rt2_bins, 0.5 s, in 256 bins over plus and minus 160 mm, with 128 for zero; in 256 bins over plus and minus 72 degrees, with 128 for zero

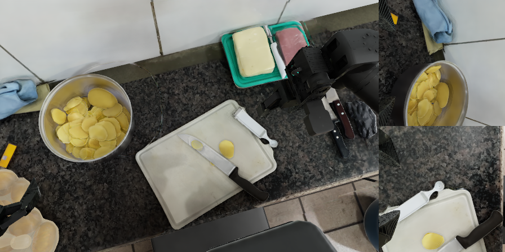R 357 -241 111, -12 7 -99, 2 100 7, 71. L 367 453 177, 73 -29 -61, -37 -93 0, 95. Camera 205 54 958, 21 -5 -98, -25 -97 0

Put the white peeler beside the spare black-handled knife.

0 125 153 108 121 117 182 105 128 128 128 128 128 128 0
